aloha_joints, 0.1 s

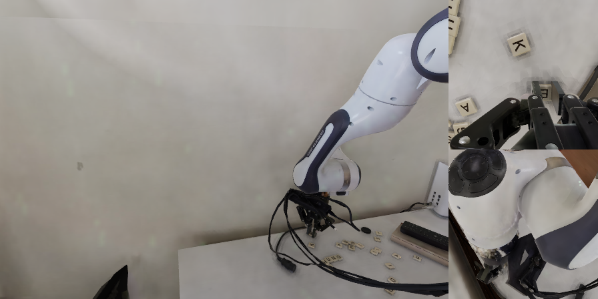R joints 9 56 -10 -101 21 156 56, 620 -16 14, 0 0 -100, 94 33 0, 18. Camera 113 523 545, 89 -34 -30, -36 -93 0
[0.159, 0.973, -0.171, -1.765, 0.367, 2.718, 0.973, 0.20]

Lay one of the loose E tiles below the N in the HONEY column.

[0.163, 0.949, -0.176, -1.783, 0.365, 2.711, 0.973, 0.00]
